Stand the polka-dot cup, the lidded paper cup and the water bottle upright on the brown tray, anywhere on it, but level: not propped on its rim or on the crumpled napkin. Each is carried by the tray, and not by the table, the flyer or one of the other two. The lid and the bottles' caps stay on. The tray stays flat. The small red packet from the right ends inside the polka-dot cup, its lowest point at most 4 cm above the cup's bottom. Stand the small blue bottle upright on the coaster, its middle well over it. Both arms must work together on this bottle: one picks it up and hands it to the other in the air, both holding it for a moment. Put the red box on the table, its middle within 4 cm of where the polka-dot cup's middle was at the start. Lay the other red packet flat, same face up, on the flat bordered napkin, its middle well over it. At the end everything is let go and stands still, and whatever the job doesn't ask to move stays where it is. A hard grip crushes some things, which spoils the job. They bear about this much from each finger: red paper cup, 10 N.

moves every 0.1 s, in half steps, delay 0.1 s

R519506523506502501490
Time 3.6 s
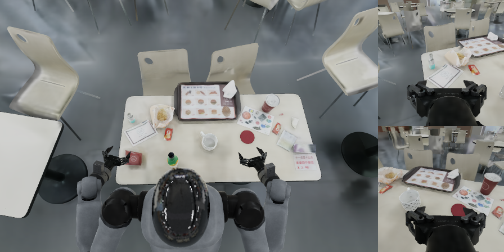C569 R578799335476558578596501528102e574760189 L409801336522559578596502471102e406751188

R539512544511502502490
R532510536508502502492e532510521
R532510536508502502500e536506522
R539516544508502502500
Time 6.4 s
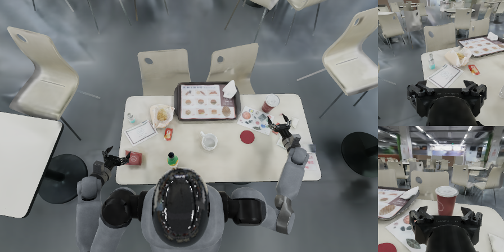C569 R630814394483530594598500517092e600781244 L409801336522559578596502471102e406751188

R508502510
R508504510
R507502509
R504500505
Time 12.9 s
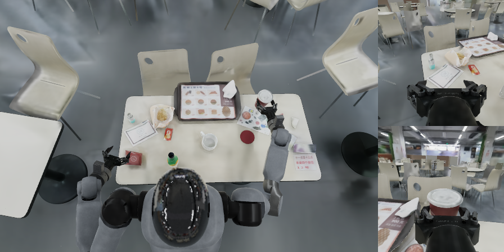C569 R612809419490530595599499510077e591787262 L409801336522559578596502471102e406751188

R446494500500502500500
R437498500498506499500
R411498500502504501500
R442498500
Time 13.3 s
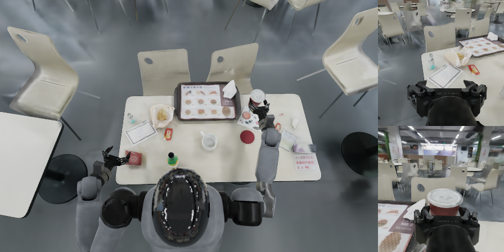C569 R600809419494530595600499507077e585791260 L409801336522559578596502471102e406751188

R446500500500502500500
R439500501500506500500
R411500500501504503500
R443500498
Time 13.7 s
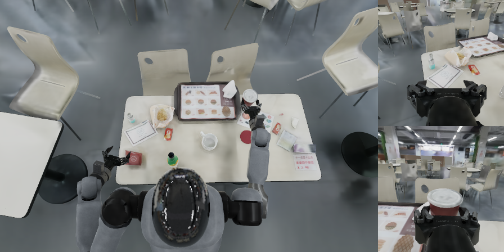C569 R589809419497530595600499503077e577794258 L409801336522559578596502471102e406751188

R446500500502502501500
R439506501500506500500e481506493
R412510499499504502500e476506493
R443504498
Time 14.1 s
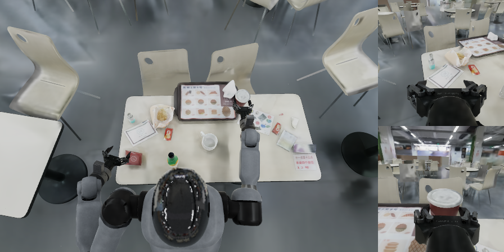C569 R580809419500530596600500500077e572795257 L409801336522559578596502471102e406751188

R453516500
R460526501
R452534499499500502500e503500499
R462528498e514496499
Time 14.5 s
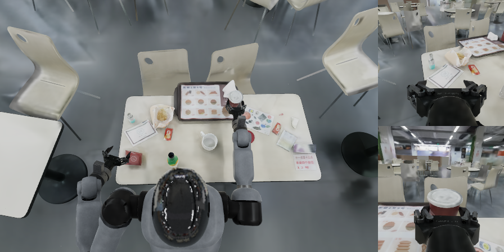C569 R569812419501529596600500499077e569796257 L409801336522559578596502471102e406751188

R472522500
R484520500
R493520500
R496520500e520494502
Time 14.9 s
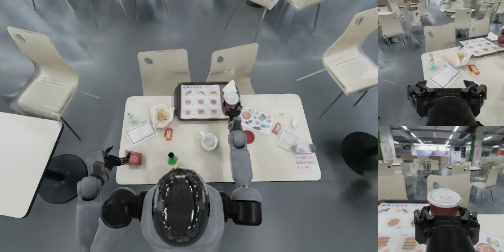C569 R565816419501530596600500499077e570796256 L409801336522559578596502471102e406751188

R496518500e526494504
R497514501
R496512502
R498512503
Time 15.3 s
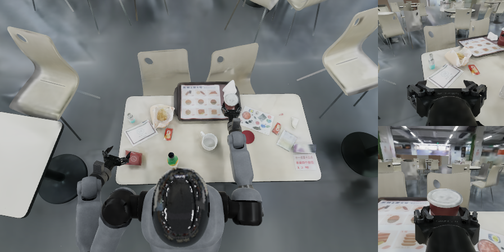C569 R564819418501530595600500499077e573795256 L409801336522559578596502471102e406751188

R498508503e516496505
R496502502e516496505
hold
hold
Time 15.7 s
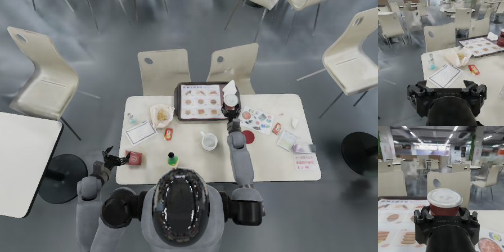C569 R564821418501530595600500499077e575795257 L409801336522559578596502471102e406751188

hold
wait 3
R499500502500502500519
R499500502500502500519
R497500501500500500514
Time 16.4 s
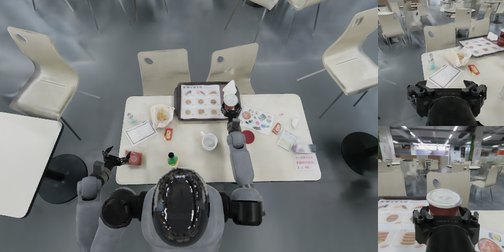C569 R564821419502530595600500498081e575795257 L409801336522559578596502471102e406751188

hold
hold
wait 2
R499492471
R500484442
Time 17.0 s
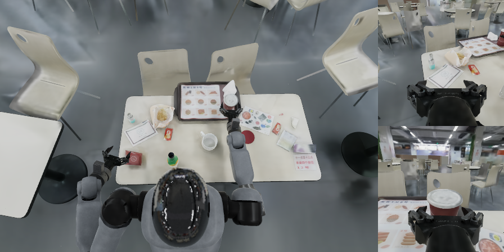C569 R564820418502530595600500498096e575794256 L409801336522559578596502471102e406751188

R500488453
R515490455
R528490445
R535496434
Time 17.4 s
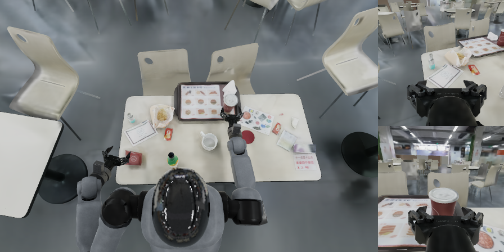C569 R565818408502530595600500498096e577793247 L409801336522559578596502471102e406751188

R539500442
R549502445
R555506447
R556508449498504499500
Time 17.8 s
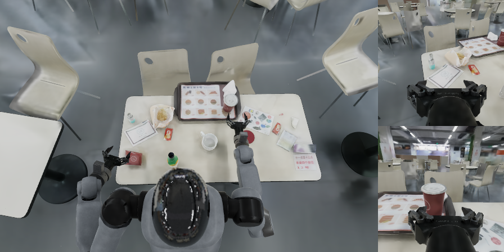C569 R574819397501530595600500498096e581789236 L409801336522559578596502471102e406751188

R558510451497510501500
R557510452497512501500
R560512454496514500500
R562512455493518500500
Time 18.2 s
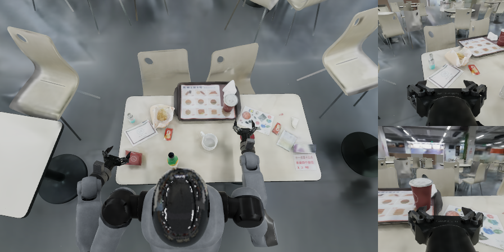C569 R584820389507531595600500493096e583786228 L409801336522559578596502471102e406751188

R559510456493520500500
R555510458495518501500
R558514458493518503500
R561514457493520503500
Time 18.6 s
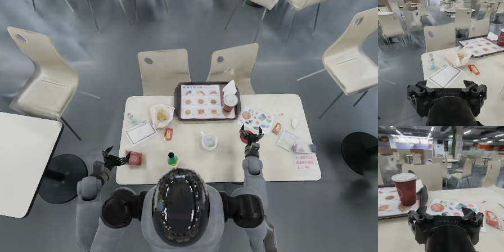C569 R598823379520536591598499479096e580784221 L409801336522559578596502471102e406751188

R558512458493520503500
R558514458493520503500
R560512459495518501500
R560514459495518501500
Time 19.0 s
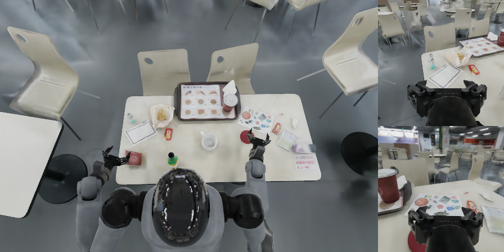C569 R608826372531540586594500467096e578784218 L409801336522559578596502471102e406751188

R559514460493518503500
R550512467495516504500
R539508474496512502500
R529508478497510501500
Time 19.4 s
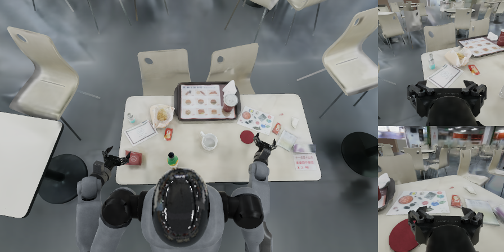C569 R620829364541544580589500455096e575784216 L409801336522559578596502471102e406751188

R526508480499510502500
R522510483498508503500e510494494
R520508486497506501500e516492496
R518504490498504499500
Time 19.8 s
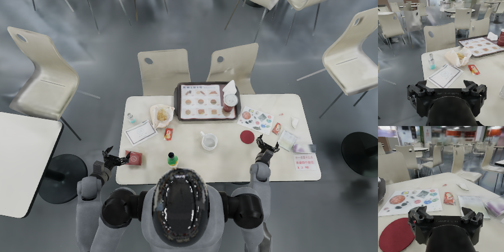C569 R625830361544546577586501450096e575784215 L409801336522559578596502471102e406751188

R512504491
R513504489499504502500
R511504490
R511504490497504501500
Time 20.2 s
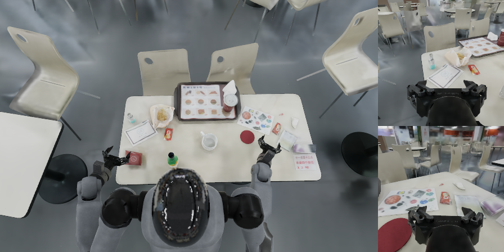C569 R628830360546546575585500448096e576783215 L409801336522559578596502471102e406751188

R510504492
R505502496e511494497
Re511494497
hold
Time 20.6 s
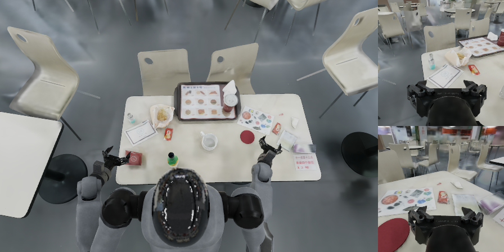C569 R629831359547547574584500446096e576783215 L409801336522559578596502471102e406751188

hold
hold
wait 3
R512514519500500500465
R522526537500498500465
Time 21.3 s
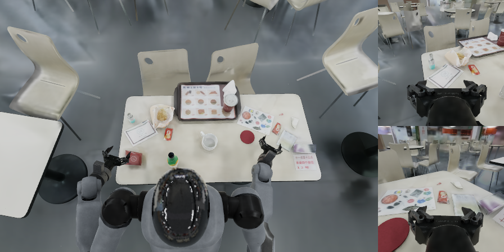C569 R630832359547548574584500446091e577783215 L409801336522559578596502471102e406751188

R530530551502498501474
R530526548500498500492
R525522540
R519516535
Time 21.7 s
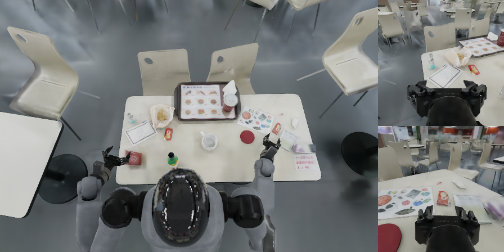C569 R635837367546548575585500447062e581785223 L409801336522559578596502471102e406751188

R510510522
R508508519
R508506519
R509504520
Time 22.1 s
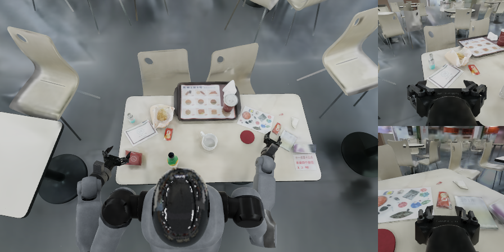C569 R637840371546548575585500447062e582787228 L409801336522559578596502471102e406751188

R509504517
R508504514
R506502513
R505500515
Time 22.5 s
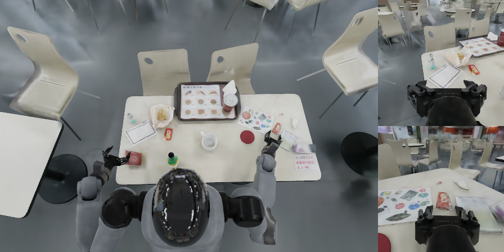C569 R639842373546548574585500447062e583787231 L409801336522559578596502471102e406751188

R505502515
R503500511
R501500505
hold
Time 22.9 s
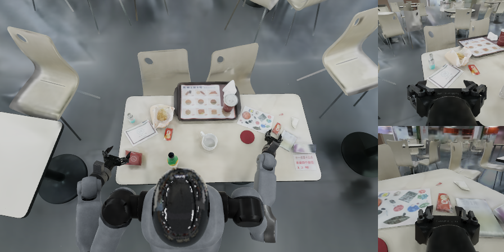C569 R640842375546548575585500447062e583788233 L409801336522559578596502471102e406751188

hold
hold
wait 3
R499500502500500500494
R499500502500500500494
